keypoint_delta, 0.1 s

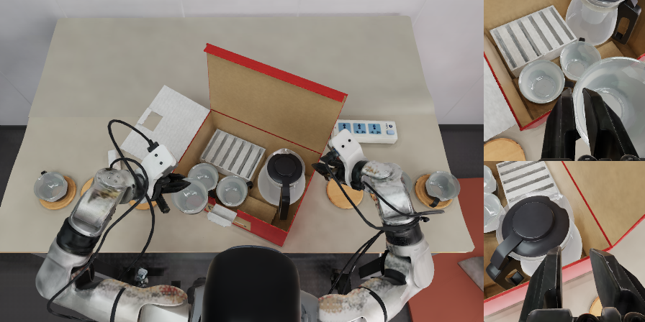R 167 713 335, -55 65 52, 73 6 69, 21. L -125 687 282, 65 68 35, 53 -8 -84, 8. Camera 876, -1 90 43, 100 1 0

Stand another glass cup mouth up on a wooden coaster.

R464500509491501481491501493 L478508482483499533488497516
